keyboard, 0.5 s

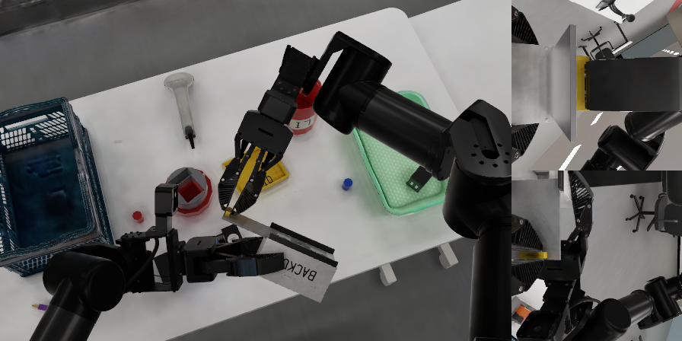R -39 862 274, -42 48 -77, -91 -17 39, 7. L 41 899 202, 99 -10 5, -6 -86 -50, 72. Camera 1166, 0 93 36, 100 0 0

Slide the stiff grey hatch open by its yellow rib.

R> a4 w2 x7 L> w1 x41
